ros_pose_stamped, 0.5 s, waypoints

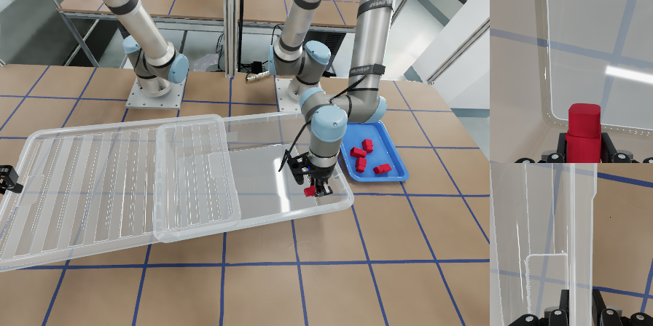R 614 -553 205, 0 0 -100, 18 -98 0, 24. L 565 306 86, 16 23 -96, -96 -17 -20, 33. Camera 816 15 707, -49 6 -87, 2 100 6
right_pose: {position: {x: 0.6138, y: -0.5531, z: 0.2052}, orientation: {x: -0.996, y: -0.088, z: -0.001, w: 0.001}}
right_gripper: {position: 0.0235}
left_pose: {position: {x: 0.5648, y: 0.3061, z: 0.0857}, orientation: {x: -0.766, y: 0.628, z: 0.012, w: 0.141}}
left_gripper: {position: 0.0333}

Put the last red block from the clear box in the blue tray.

right_pose: {position: {x: 0.6144, y: -0.5537, z: 0.2049}, orientation: {x: -0.996, y: -0.092, z: -0.001, w: -0.001}}
right_gripper: {position: 0.0002}
left_pose: {position: {x: 0.5399, y: 0.3089, z: 0.2528}, orientation: {x: -0.764, y: 0.628, z: 0.011, w: 0.145}}
left_gripper: {position: 0.0001}
